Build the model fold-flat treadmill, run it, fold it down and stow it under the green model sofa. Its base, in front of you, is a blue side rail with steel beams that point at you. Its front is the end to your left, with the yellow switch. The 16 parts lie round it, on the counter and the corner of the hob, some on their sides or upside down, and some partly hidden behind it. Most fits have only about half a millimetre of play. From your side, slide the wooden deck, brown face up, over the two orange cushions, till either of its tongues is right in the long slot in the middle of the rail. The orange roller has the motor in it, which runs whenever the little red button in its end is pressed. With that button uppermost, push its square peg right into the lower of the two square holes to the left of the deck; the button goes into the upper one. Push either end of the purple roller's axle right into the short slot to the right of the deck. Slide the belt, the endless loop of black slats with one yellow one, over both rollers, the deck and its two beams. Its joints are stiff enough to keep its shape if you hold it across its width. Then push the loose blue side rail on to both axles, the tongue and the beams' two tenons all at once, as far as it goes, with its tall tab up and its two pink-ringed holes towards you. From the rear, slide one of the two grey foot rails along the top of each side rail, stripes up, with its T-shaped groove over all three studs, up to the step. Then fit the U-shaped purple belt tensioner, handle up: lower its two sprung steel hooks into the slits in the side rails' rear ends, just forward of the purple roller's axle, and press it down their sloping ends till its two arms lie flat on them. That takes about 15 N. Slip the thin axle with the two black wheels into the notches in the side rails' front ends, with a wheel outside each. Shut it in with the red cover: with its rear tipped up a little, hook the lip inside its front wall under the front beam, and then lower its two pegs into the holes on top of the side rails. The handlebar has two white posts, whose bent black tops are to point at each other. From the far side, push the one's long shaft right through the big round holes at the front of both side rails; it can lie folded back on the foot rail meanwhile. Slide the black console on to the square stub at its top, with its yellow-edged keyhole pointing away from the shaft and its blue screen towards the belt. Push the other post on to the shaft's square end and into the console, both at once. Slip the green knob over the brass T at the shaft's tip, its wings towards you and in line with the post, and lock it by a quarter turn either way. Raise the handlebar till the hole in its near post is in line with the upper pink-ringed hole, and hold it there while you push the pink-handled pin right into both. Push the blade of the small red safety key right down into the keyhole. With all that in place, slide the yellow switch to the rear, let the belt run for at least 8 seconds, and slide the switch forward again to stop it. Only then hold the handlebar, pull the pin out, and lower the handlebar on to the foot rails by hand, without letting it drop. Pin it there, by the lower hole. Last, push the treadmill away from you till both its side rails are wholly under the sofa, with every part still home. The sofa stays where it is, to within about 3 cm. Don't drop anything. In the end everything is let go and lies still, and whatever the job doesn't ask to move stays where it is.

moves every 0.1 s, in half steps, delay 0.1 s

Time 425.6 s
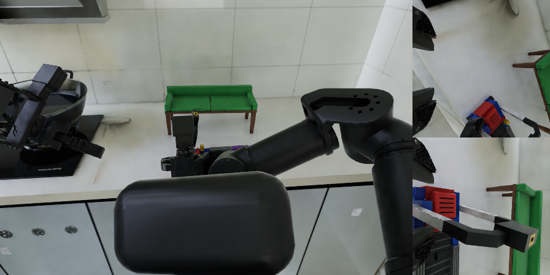C533 R486624409491550586599499512063e570559347 L427599386527577558591500458055e378571291

R502508510
R500506506500500500460e492492500
R500504502500500500460e492490498
R502498502500500498460
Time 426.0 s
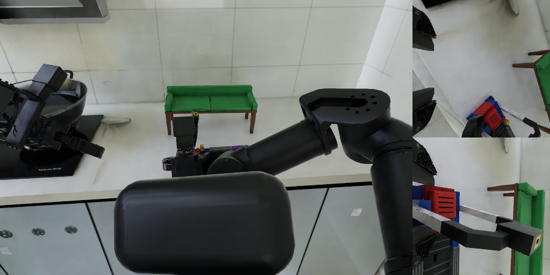C533 R486625411491550586599499512043e570559347 L427599386527577558591500458055e378571291

R500500500500500498460
R500500500500500500460
R500500500500500500460
hold
